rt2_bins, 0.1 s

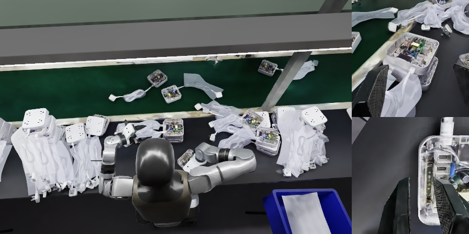R 122 -157 46, -14 14 -98, 77 64 -2, 20. L 277 66 173, 39 -88 -26, -91 -41 0, 60. Camera -167 -48 1075, 49 -3 -87, -7 -100 -1

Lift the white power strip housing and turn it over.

0 128 128 126 128 128 128 193 128 128 128 128 128 128 68
